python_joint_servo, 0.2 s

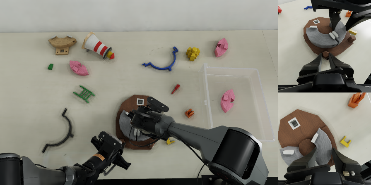R joints 57 107 -64 -12 53 99, 217 -52 50, 13 -12 -98, -58 -81 3, 45. L joints -74 95 -15 -51 -35 17, 163 60 37, 56 -42 -71, -60 -80 0, 20. Camera 9 -10 834, 42 -1 -91, -1 -100 0
right.servo_j([0.994, 1.866, -1.115, -0.216, 0.930, 1.727])
right.gripper.move(0.045)
left.servo_j([-1.298, 1.649, -0.265, -0.892, -0.604, 0.299])
left.gripper.move(0.020)

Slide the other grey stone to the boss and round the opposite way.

right.gripper.move(0.036)
left.gripper.move(0.012)
